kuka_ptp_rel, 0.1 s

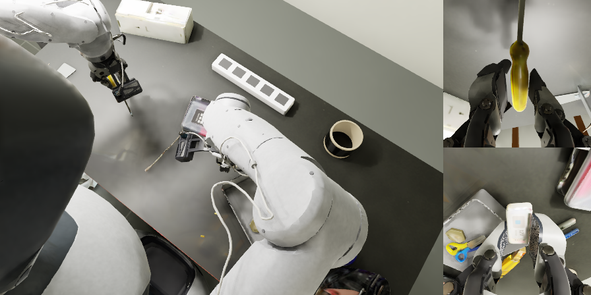R joints 30 -88 -51 -88 -10 -36 34, 395 -44 91, 0 0 -100, 89 45 0, 24. L joints -31 -33 48 -101 58 -56 -20, 384 337 121, 0 0 -100, -93 37 0, 18. Camera 154 -204 961, 28 21 -94, 60 -80 0

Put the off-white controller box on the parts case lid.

R: PTP_REL {A1 -0.93, A2 -2.13, A3 0.51, A4 3.05, A5 5.16, A6 1.99, A7 2.85}
R: GRIP(0.0)
L: GRIP(0.0)
